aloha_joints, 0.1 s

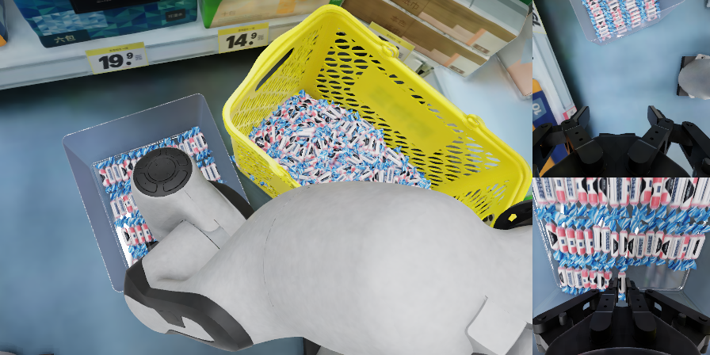R joints 36 12 14 -150 6 152 -23, 234 -5 37, -19 -7 -98, 37 -93 -1, 10. L joints 1 -41 0 -154 1 112 45, 325 317 316, 0 2 -100, -100 0 0, 85. Camera 168 -22 830, 24 -17 -96, -4 -99 16
[0.020, -0.724, -0.008, -2.689, 0.012, 1.962, 0.790, 1.00, 0.625, 0.213, 0.242, -2.625, 0.104, 2.658, -0.396, 0.11]

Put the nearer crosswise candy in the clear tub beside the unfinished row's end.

[0.020, -0.724, -0.008, -2.689, 0.012, 1.962, 0.790, 1.00, 0.639, 0.238, 0.237, -2.620, 0.092, 2.679, -0.360, 0.00]
